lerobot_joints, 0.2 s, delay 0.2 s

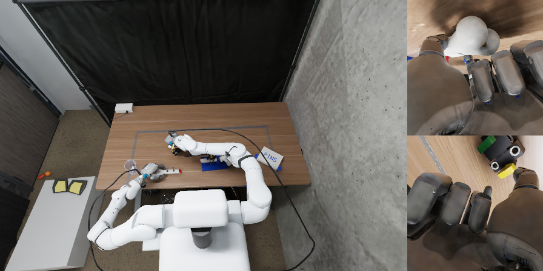R joints 19 -5 -101 -75 -19 -25 27, 567 199 83, 8 -15 -99, -90 -44 0, 43, tips -66 -136 234, -62 -189 234, -30 -144 134, -9 -147 131, 10 -154 123. L joints 79 60 9 -90 26 -30 11, 407 259 19, 10 -52 -85, 99 3 10, 25, tips -60 151 223, -61 188 225, -30 153 127, -9 155 123, 10 161 115. Camera -190 -2 1392, 54 -2 -84, -5 -100 -1
{"right_j1.pos": 19.0, "right_j2.pos": -4.8, "right_j3.pos": -101.1, "right_j4.pos": -74.8, "right_j5.pos": -19.3, "right_j6.pos": -25.2, "right_j7.pos": 27.1, "right_grip.pos": 45, "right_thumb_x.pos": -65.8, "right_thumb_y.pos": -136.1, "right_thumb_z.pos": 233.7, "right_index_x.pos": -61.9, "right_index_y.pos": -188.9, "right_index_z.pos": 234.2, "right_middle_x.pos": -29.8, "right_middle_y.pos": -144.2, "right_middle_z.pos": 134.0, "right_ring_x.pos": -9.2, "right_ring_y.pos": -147.1, "right_ring_z.pos": 130.7, "right_little_x.pos": 9.9, "right_little_y.pos": -153.6, "right_little_z.pos": 122.5, "left_j1.pos": 79.2, "left_j2.pos": 60.0, "left_j3.pos": 8.9, "left_j4.pos": -90.2, "left_j5.pos": 25.8, "left_j6.pos": -29.9, "left_j7.pos": 11.4, "left_grip.pos": 26, "left_thumb_x.pos": -60.3, "left_thumb_y.pos": 150.8, "left_thumb_z.pos": 222.8, "left_index_x.pos": -60.5, "left_index_y.pos": 188.1, "left_index_z.pos": 225.0, "left_middle_x.pos": -29.9, "left_middle_y.pos": 153.2, "left_middle_z.pos": 127.3, "left_ring_x.pos": -9.0, "left_ring_y.pos": 154.6, "left_ring_z.pos": 123.4, "left_little_x.pos": 10.3, "left_little_y.pos": 160.6, "left_little_z.pos": 115.2}

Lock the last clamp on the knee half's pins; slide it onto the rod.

{"right_j1.pos": 17.1, "right_j2.pos": -2.8, "right_j3.pos": -101.9, "right_j4.pos": -70.1, "right_j5.pos": -19.4, "right_j6.pos": -23.4, "right_j7.pos": 25.4, "right_grip.pos": 48, "right_thumb_x.pos": -65.5, "right_thumb_y.pos": -136.7, "right_thumb_z.pos": 233.6, "right_index_x.pos": -61.6, "right_index_y.pos": -188.1, "right_index_z.pos": 234.1, "right_middle_x.pos": -29.8, "right_middle_y.pos": -144.2, "right_middle_z.pos": 134.0, "right_ring_x.pos": -9.2, "right_ring_y.pos": -147.1, "right_ring_z.pos": 130.7, "right_little_x.pos": 9.9, "right_little_y.pos": -153.6, "right_little_z.pos": 122.5, "left_j1.pos": 79.2, "left_j2.pos": 60.0, "left_j3.pos": 8.9, "left_j4.pos": -90.2, "left_j5.pos": 25.8, "left_j6.pos": -29.9, "left_j7.pos": 11.4, "left_grip.pos": 0, "left_thumb_x.pos": -60.3, "left_thumb_y.pos": 150.8, "left_thumb_z.pos": 222.8, "left_index_x.pos": -60.3, "left_index_y.pos": 187.5, "left_index_z.pos": 224.9, "left_middle_x.pos": -29.9, "left_middle_y.pos": 153.3, "left_middle_z.pos": 127.3, "left_ring_x.pos": -9.0, "left_ring_y.pos": 154.6, "left_ring_z.pos": 123.4, "left_little_x.pos": 10.3, "left_little_y.pos": 160.6, "left_little_z.pos": 115.2}
